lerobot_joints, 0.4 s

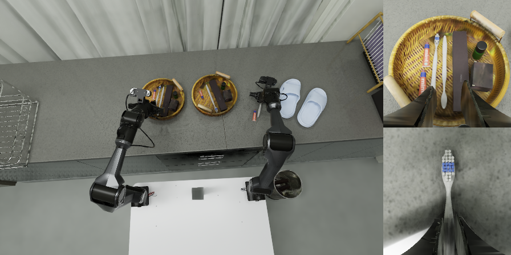R joints -10 110 -83 -5 44 16, 452 -377 13, 37 -13 -92, -34 -94 0, 9. L joints -18 82 -75 3 44 -10, 385 180 176, 67 -16 -72, -22 -97 0, 21. Camera -43 -8 1017, 33 2 -94, -5 -100 -3
{"right_j1.pos": -10.4, "right_j2.pos": 109.9, "right_j3.pos": -82.8, "right_j4.pos": -5.0, "right_j5.pos": 44.4, "right_j6.pos": 16.5, "right_grip.pos": 9, "left_j1.pos": -17.7, "left_j2.pos": 81.7, "left_j3.pos": -74.7, "left_j4.pos": 3.4, "left_j5.pos": 44.2, "left_j6.pos": -10.5, "left_grip.pos": 21}

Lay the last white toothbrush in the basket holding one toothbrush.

{"right_j1.pos": -9.3, "right_j2.pos": 108.0, "right_j3.pos": -87.7, "right_j4.pos": -4.7, "right_j5.pos": 51.4, "right_j6.pos": 16.3, "right_grip.pos": 1, "left_j1.pos": -17.7, "left_j2.pos": 81.7, "left_j3.pos": -74.7, "left_j4.pos": 3.4, "left_j5.pos": 44.2, "left_j6.pos": -10.5, "left_grip.pos": 21}
